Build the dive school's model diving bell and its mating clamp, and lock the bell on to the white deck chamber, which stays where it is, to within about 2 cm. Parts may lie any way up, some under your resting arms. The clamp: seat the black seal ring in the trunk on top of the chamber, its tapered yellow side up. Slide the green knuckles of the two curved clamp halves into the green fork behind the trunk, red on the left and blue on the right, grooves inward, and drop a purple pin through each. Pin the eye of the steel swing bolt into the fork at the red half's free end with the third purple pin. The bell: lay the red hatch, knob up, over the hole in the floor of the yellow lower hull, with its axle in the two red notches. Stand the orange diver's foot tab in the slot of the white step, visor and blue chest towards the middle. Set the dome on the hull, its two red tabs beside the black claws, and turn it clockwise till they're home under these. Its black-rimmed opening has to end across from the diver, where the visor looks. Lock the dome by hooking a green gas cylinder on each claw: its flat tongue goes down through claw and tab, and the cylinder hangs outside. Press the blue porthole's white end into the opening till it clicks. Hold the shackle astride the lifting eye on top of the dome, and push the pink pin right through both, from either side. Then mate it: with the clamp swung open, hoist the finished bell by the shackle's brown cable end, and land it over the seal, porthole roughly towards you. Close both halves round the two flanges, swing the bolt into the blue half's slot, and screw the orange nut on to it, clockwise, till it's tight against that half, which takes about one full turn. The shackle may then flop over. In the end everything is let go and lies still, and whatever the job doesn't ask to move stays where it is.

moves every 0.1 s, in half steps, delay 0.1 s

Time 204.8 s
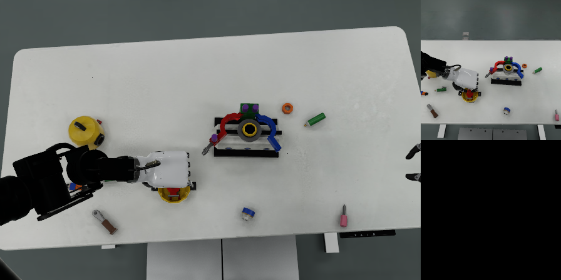C573 R599684292420559511517505598032e625613202 L476721290503598482600498506017e410629259

hold
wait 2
L500506498
L502510498
L502514500
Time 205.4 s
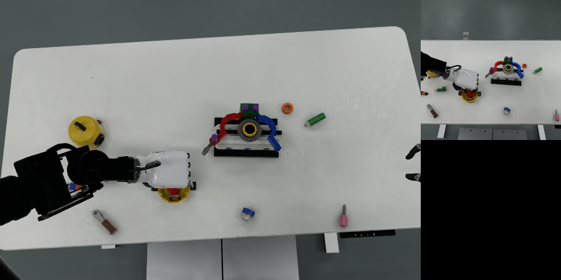C573 R599684292420559511517505598032e625613202 L477723290504598482600497506017e411629259

L500514500
L500510500
L500510500
L500514500
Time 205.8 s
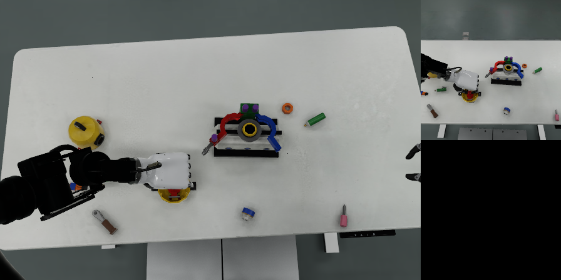C573 R599684292420559511517505598032e625613202 L477725290504598482600497506017e411631260

L500512500
L500506500
hold
hold
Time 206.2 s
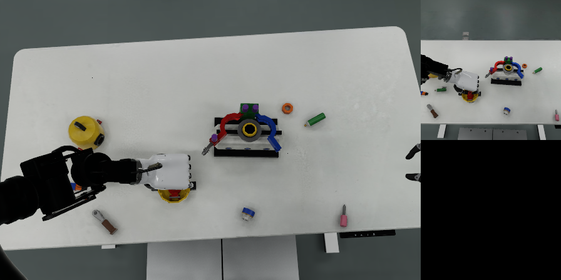C573 R599684292420559511517505598032e625613202 L477726290504598482600497506017e412632260

hold
L500500500500500500520
L500500500500500500520
L500500500500500500515
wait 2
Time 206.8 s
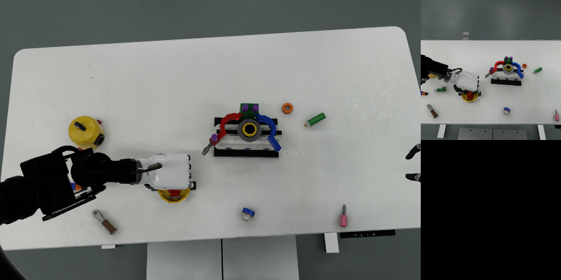C573 R599684292420559511517505598032e625613202 L477726290504598482600497506026e411631260

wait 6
L500474500
L500448500
L482446505500488498500
L462458506500478498500
L442482505498468498500
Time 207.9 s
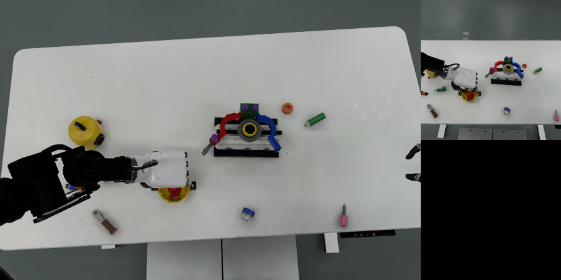C573 R599684292420559511517505598032e625613202 L473718289506598481599497513026e407627256

L434496504498462498500
L430504502496458498500
L430504500496458498500
L430502498496460498500
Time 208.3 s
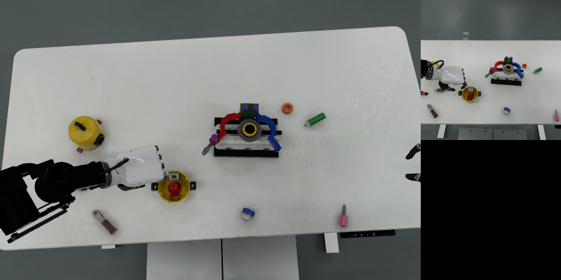C573 R599684292420559511517505598032e625613202 L460718291513598482592495540027e399625247

L430502498496460498500
L430500500498458498500
L430500498496458498500
L430500498496460498500
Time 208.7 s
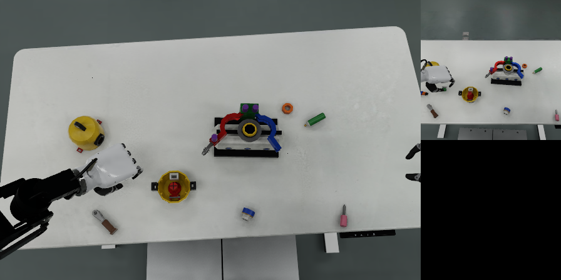C573 R599684292420559511517505598032e625613202 L448718291518597485579495562027e393625239

L430500498496460498500
L432500498496460498500
L432502498496460498500
L432504498496460498500
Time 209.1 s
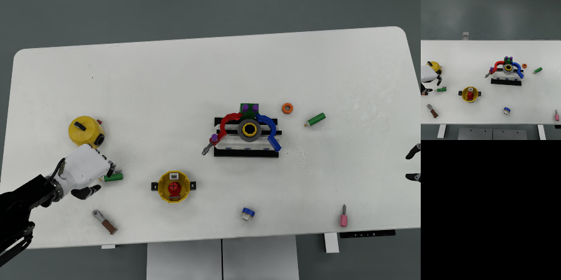C573 R599684292420559511517505598032e625613202 L433718291524596489555495583027e389624230

L432508498498460498500
L436514498498462498500
L444518499496468498500
L458516499498476498500
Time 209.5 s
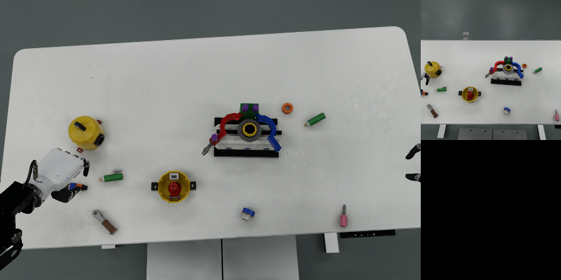C573 R599684292420559511517505598032e625613202 L420720291528596494531496595027e388624225

L468518498498482498500
L474518496498484500500
L478516499498488500500
L486514499498490498500
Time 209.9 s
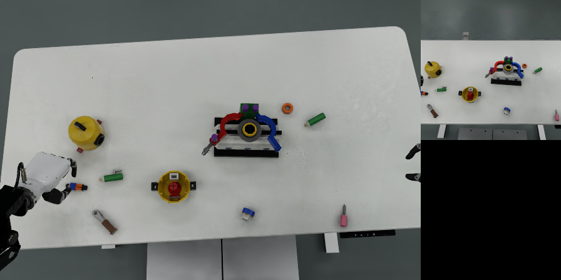C573 R599684292420559511517505598032e625613202 L414723291529596497520497598027e387625225

L488512499500492500500
L490510499500492500500
L488510499498492500500
L488510499498494500500
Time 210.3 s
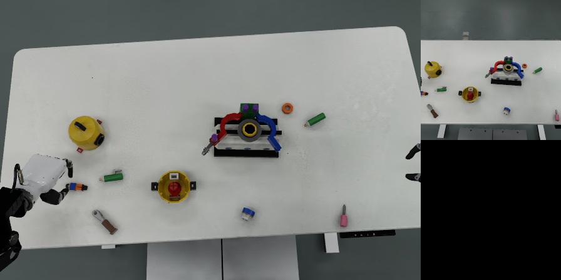C573 R599684292420559511517505598032e625613202 L412726291530596498514497599027e387626226

L490508499500494500500
L496506498
hold
hold
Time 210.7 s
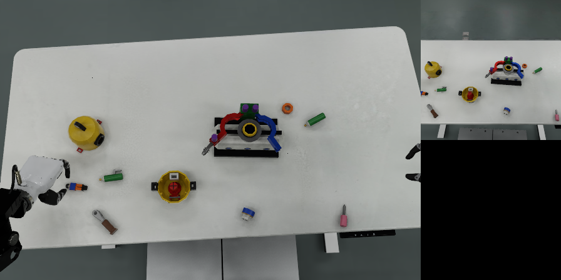C573 R599684292420559511517505598032e625613202 L410727291529596499512497599027e388627227

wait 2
L500514500500498498512
L498528500500496498512
L498532498498496500508
L500526498498496500500
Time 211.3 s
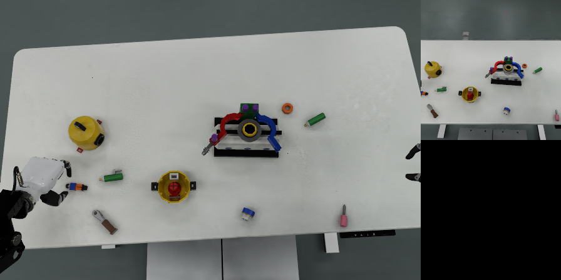C573 R599684292420559511517505598032e625613202 L410731291530595500509497600036e388628229

L500518500
L500516500
L500516500500498500500
L502516500
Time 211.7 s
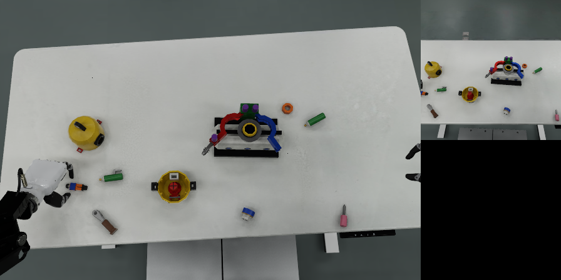C573 R599684292420559511517505598032e625613202 L410734291530595500508497600036e389631232

L502516500
L502510500
L500504500
hold
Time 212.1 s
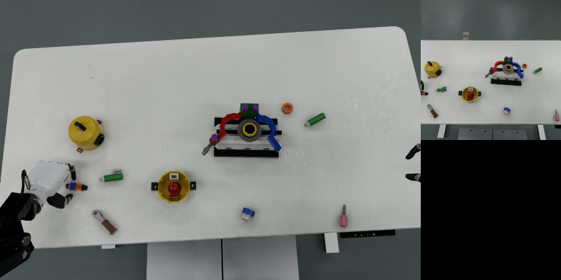C573 R599684292420559511517505598032e625613202 L411736291530595500508498600036e389632233

hold
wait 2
L500500502500498500461
L502500502500498500461
L502500500500500500487
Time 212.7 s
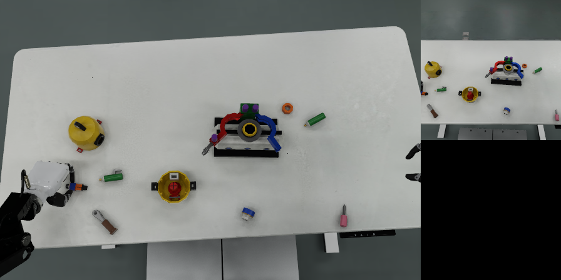C573 R599684292420559511517505598032e625613202 L410736291530595500507498600017e389632233

L502500500500500500487
L500500500500500500487
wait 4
L500484500
L500470500
L498454504
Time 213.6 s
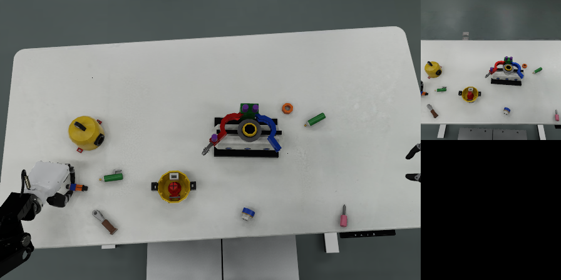C573 R599684292420559511517505598032e625613202 L411735291530595500507498600017e389631232

L498446504
L498464506
L496484506
hold
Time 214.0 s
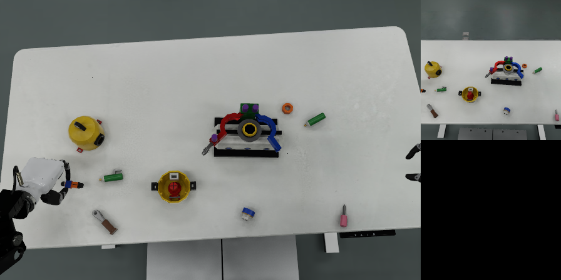C573 R599684292420559511517505598032e625613202 L411727291530595500507498600017e388627228

hold
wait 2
R492496500502498498494 L510494503500502498490
R484494501506494496494 L520488503500504494490
R480492503508494496500 L526482506500506494490
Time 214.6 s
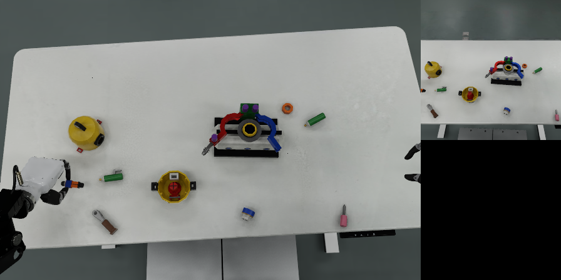C573 R598684292420559511516504599032e624613201 L412727291531595500508498600017e388626227

R480490503508494498500 L524482505500504494490
R480490503508494498500 L524482505500504494490
R480490503508492498500 L522482503500504494490
R480492501508492496500 L524482505502504494490
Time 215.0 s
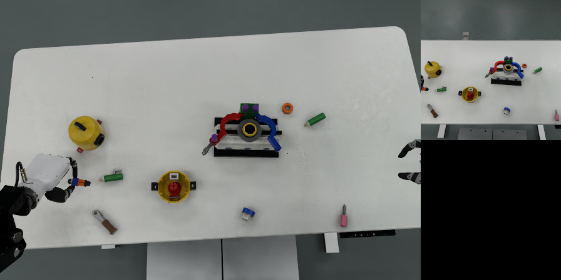C573 R593682293421560510511497599032e624613201 L418723292536593498512497599017e388625226

R482492503508494498500 L522484505500504494490
R482492503506494498500 L522484503500504494490
R480492501506494498500 L522482505500504494490
R478490503508494498500 L524482505500504492490
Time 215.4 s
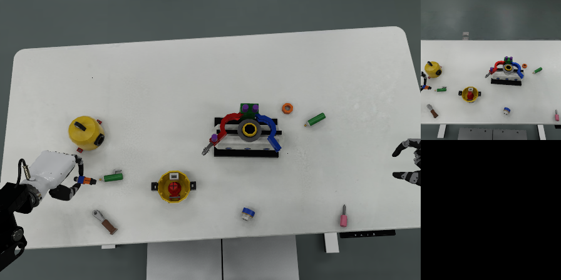C573 R590681293421561510507493600032e624613201 L422720293539592498515497599017e387625226

R480492503508494496500 L524482507502504492490
R480492503508492496500 L524484505500504494490
R478490503508492498500 L524484503500504494490
R478490503508492498500 L524482505500504494490
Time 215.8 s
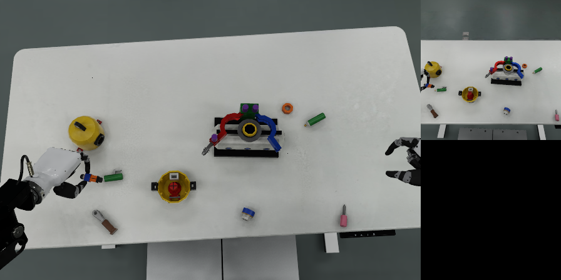C573 R586680293422562510502488599032e624613201 L426717294543590497517495598017e388624225

R480492503508494498500 L520484503500504494490
R480492503508494498500 L522484505500504494490
R480492503508494496500 L522484503500504494490
R478492503508494496500 L526482506500506494490
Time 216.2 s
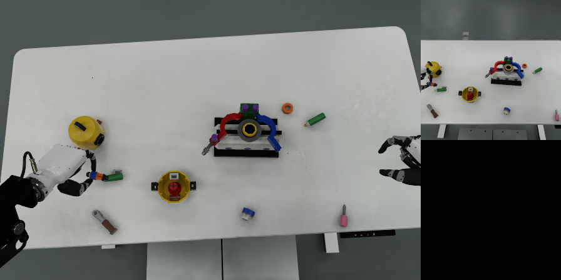C573 R583678294423563510498482598031e625613201 L431714294547588495520495598017e388624225

R478492503508492498500 L526482506500504494490
R478492503508492498500 L526482506500504494490
R478492503508492498500 L526484504500506494490
R478492503508494498500 L526484506500506492490
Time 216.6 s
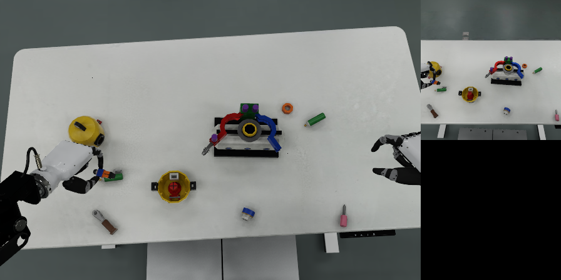C573 R578677294423564509492476597031e625614202 L436710295551586493524493597017e388623226

R480492501506494498500 L522484503500504494490
R480492501506494498500 L520484505500504496490
R480490503508494496500 L524484505500504494490
R478490503508492496500 L526484506500504492490
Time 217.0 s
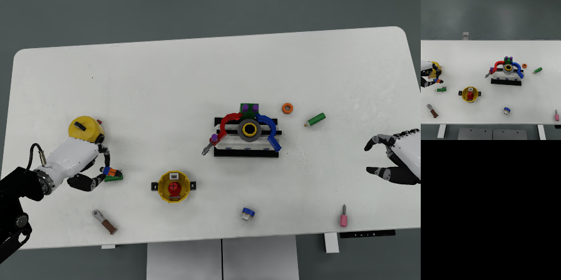C573 R575675294424564509488472595031e625614203 L440707296554584492526492596017e388623226

R478492503508492498500 L526484504500504494490
R478492503508494498500 L526482504500504494490
R478492503508494498500 L526482506500506494490
R478490503508492498500 L526484506500506494490
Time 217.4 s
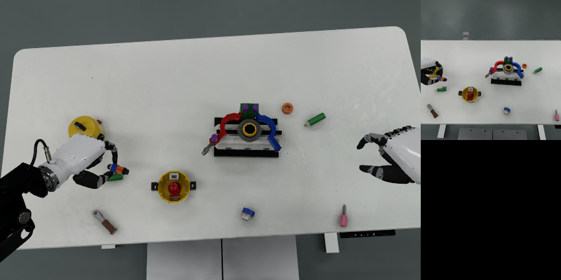C573 R570674295425565509483467593031e625615204 L446703296558581490529491595017e388623228

R480492503506492498500 L522486505502504494490
R480492503508494498500 L522486503500504494490
R478492503508494498500 L524484503500504494490
R478492501508492498500 L526482506500504494490
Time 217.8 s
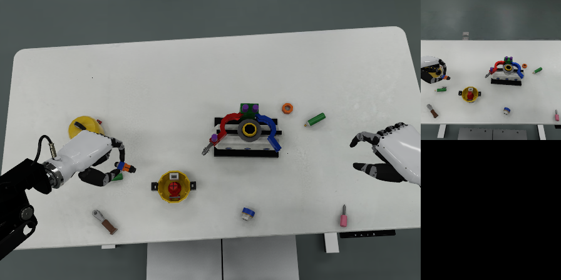C573 R567672295425566509478463590031e626615206 L450700297561579489532489594017e389623229

R478490501508492496500 L526482506500506494490
R478490501508494496500 L526482504500506494490
R478492503508494498500 L524482505500504494490
R478492503508492498500 L526484506500504492490
